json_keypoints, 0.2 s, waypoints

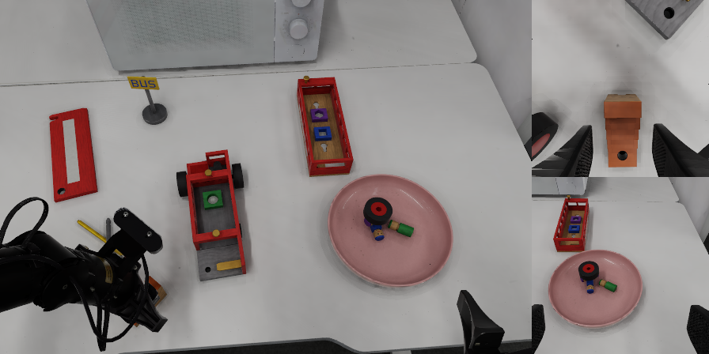R 109 -320 252, 86 -4 -50, -4 -100 1, 100. L 214 117 58, 19 -17 -97, -68 -73 -1, 40. Camera 0 -54 693, 53 -4 -85, -7 -100 0
{"right": {"points": [5.1, -314.5, 312.3, 111.3, -259.9, 251.4, 106.3, -379.6, 253.1]}, "left": {"points": [190.7, 137.0, 173.5, 193.2, 94.7, 57.3, 234.3, 138.7, 57.7]}}

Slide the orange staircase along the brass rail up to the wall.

{"left": {"points": [193.6, 134.8, 162.7, 196.1, 92.5, 46.5, 236.8, 136.4, 46.8]}}
